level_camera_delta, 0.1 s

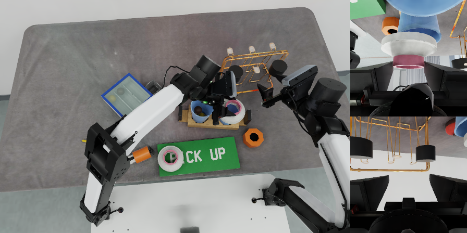R 296 600 341, -40 44 80, -90 -2 -44, 70. L 181 631 265, 78 62 -10, 11 1 99, 51. Camera 796, -1 94 35, 100 1 0

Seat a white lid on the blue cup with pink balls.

R500500500500500500501 L506497509500498499483
